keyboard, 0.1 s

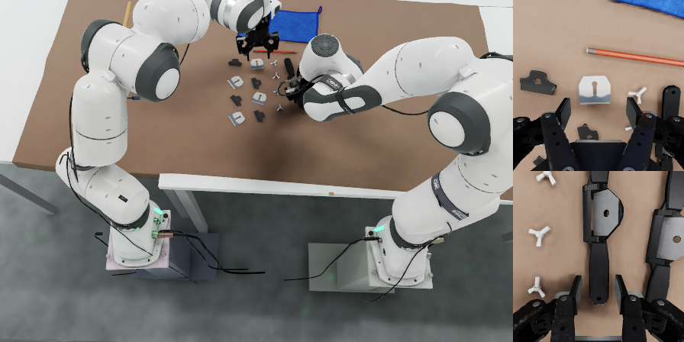R 161 1090 707, -5 98 19, 97 0 24, 40. L 16 1071 862, 4 100 -2, 99 -4 11, 68. Camera 1114, 1 93 37, 100 -1 0

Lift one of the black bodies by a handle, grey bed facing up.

L> f3
